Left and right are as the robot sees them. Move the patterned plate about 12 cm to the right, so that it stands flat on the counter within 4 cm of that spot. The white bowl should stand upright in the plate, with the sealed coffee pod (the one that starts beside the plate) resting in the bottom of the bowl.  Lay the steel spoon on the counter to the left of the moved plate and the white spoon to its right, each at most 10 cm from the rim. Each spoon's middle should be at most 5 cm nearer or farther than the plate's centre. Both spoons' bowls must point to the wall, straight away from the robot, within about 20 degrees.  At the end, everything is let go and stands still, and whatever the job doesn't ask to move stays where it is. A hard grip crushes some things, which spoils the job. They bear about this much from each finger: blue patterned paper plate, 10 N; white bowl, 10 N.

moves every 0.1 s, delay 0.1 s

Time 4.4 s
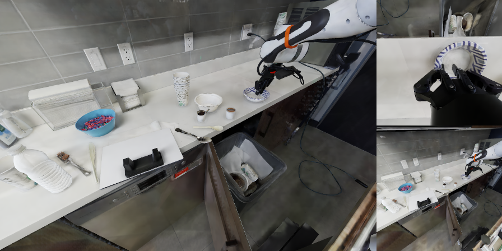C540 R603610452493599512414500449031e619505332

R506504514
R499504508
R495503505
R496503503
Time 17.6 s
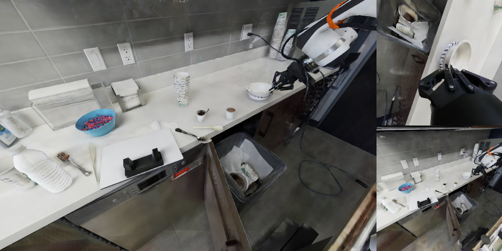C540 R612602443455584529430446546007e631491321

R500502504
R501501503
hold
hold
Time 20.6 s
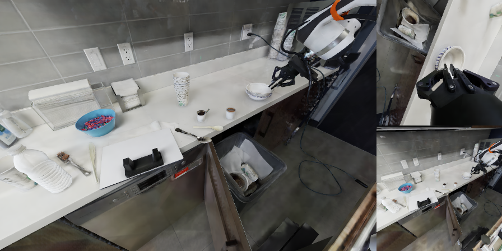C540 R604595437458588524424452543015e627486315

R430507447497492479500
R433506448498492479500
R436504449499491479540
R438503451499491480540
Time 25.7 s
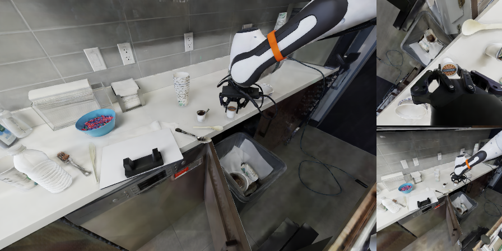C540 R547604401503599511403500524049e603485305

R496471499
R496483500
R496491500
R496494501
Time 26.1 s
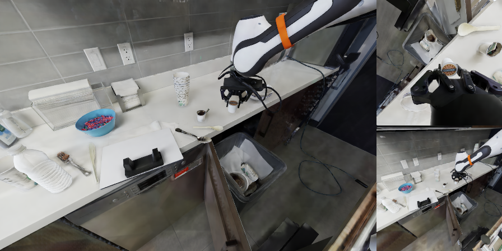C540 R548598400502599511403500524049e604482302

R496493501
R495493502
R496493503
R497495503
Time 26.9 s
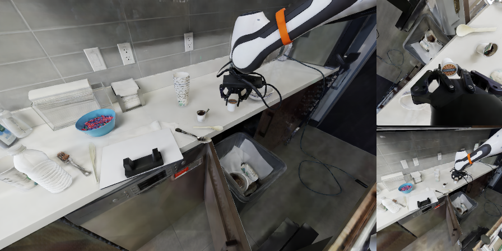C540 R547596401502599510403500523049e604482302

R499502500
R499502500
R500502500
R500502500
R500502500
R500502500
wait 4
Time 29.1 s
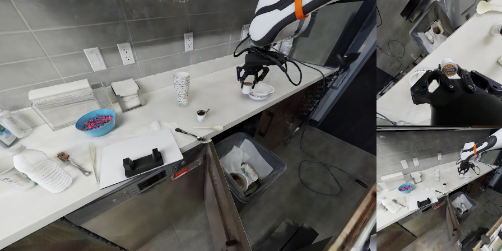C540 R573583423501599511401499513049e612484308

R558503564499492499490
R558502565499492499490
R553507562500492499490
R549513558500492499490
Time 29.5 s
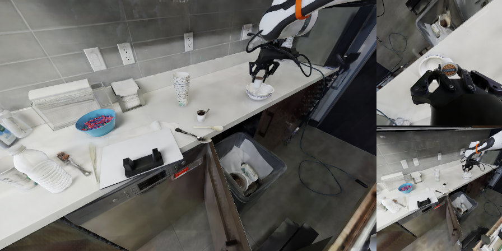C540 R591584440500599511400499506049e615491318

R532533543500492499490
R518550530500493499490
R505554518500494499490
R497549513501495499490
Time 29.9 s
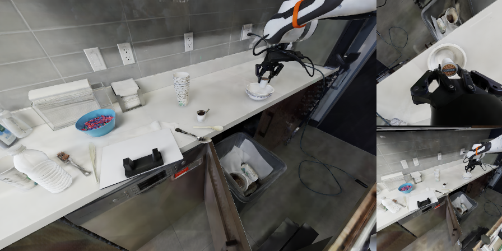C540 R601595448500600509400500500049e617499327

R495536511502496500490
R496525510502497500490
R497512509
R498503509
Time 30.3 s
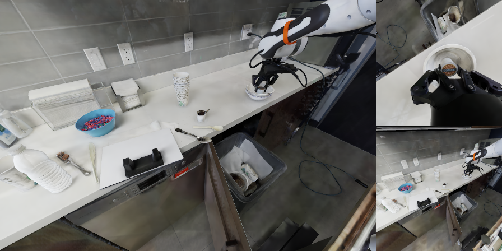C540 R600606449500600508400500498049e616504330

R498499508
R498497508
R498498507
R499499506
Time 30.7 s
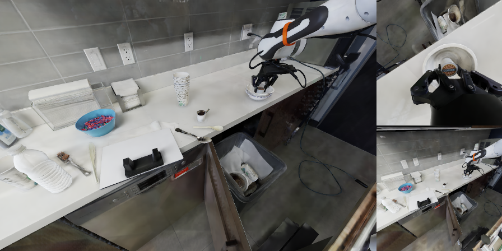C540 R600606450500600509400500498049e616504331

R499500506
R499501504
R500501503
hold
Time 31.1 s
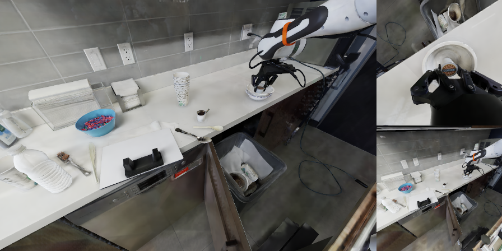C540 R600606451500599510400500497049e616504331

hold
hold
hold
hold
R500500499500500500517
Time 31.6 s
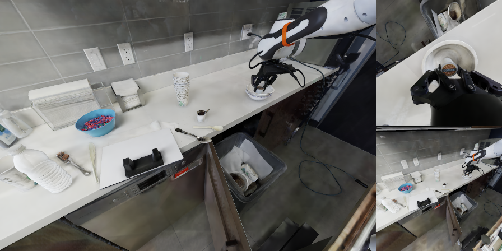C540 R600606451500599511400500497049e616505331

R500500499500500500517
R500500499500500500517
R500500499500500500511
hold
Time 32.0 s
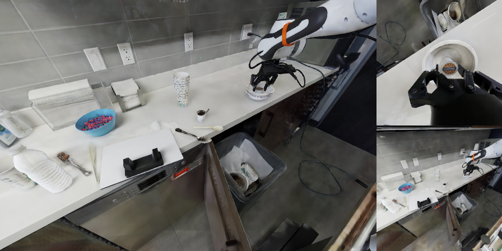C540 R600606451500599511400500497066e616505331

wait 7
R498485498
R497471496
R484456485500512500500
R472445473499522500500
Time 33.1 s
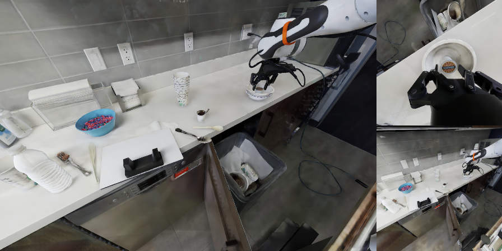C540 R599602452499599512400500498066e615503329

R454455454498533500500
R443470439497538499500
R438486429497541498500
R439495424497543497500
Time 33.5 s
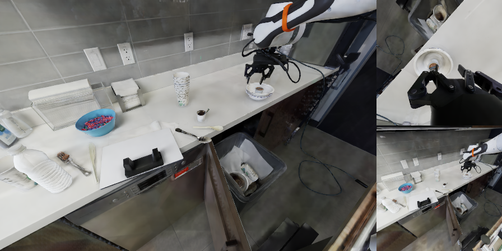C540 R581591442499599511405496530066e610496322

R443498425497544496500
R447497428499544495500
R449495431499544495500
R449494432500544495500
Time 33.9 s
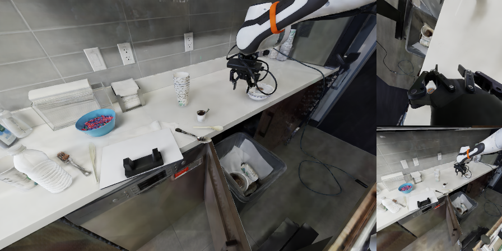C540 R558592422503600507425498566066e602490312

R449494433500544495470
R449493434500544495470
R450493435499544495472
R450493437500544495481
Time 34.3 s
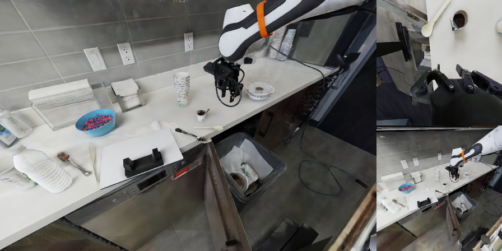C540 R536592402506600504457499590046e596488304

R449493438500544495490
R447493439500544496500
R445495441500545496500
R442497443500546496500
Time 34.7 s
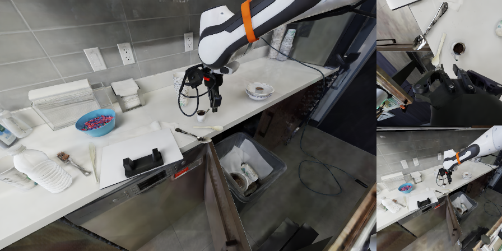C540 R518592383508600500497500600035e590488298

R445514449499547497500
R448531456499547497500
R462540471499540497500
R474543484500533496500e449534473
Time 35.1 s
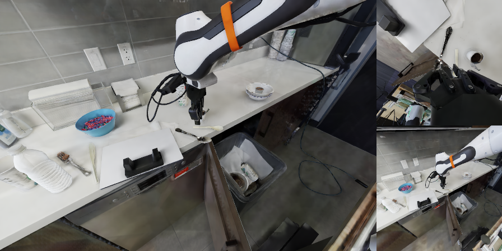C540 R502598365507600494539503592035e582491293

R485528498502522497500
R491513505504513497500
R493501507504507498500
R496495508502505499500
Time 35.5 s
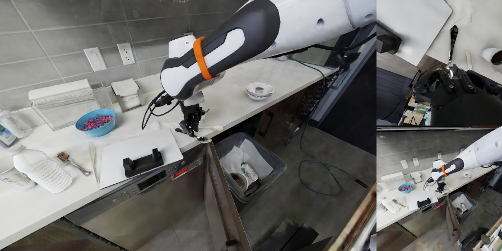C540 R499607363509599493552502585035e574497289

R497493507502505499500
R498494506501504499500
R498496502501503499500
R499499499
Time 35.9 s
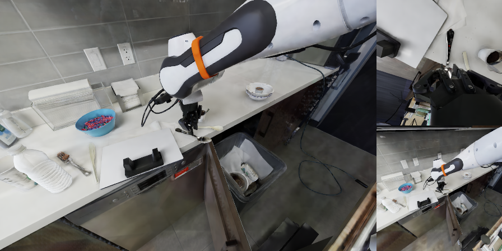C540 R498605365508600494555501584035e573497288

R500500497
R501501497
hold
hold
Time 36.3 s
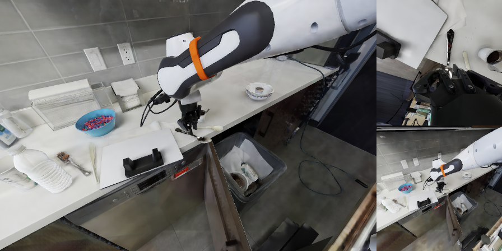C540 R498605365509599494555500583035e572498288

hold
hold
hold
hold
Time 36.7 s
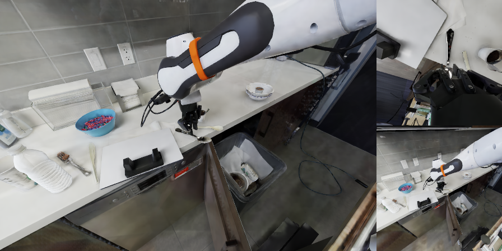C540 R498605365509599494556500583035e572498288

hold
R501508503
R501517506500499500500
R501525506
R500531506e484518497
R498525506e485516496
R497516507501497501500
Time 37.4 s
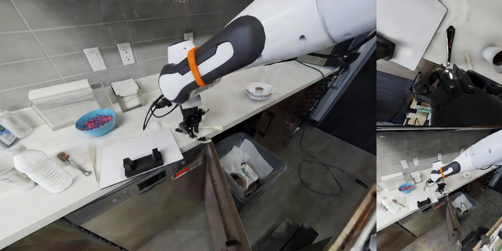C540 R499611365510599492557501582036e570500288

R496508507502496501500
R495502506502497502500
R496500506502497502464
R497501506502497502464
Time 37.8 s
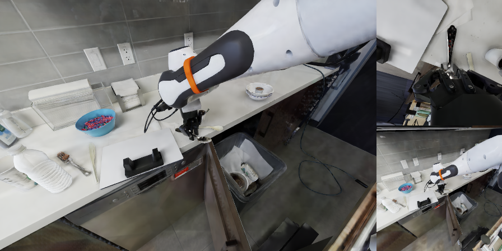C540 R499613365510599492556501583033e568503287

R498502504502498501466
R499503502501499501475
R500503501501499500484
R501502500500499500492
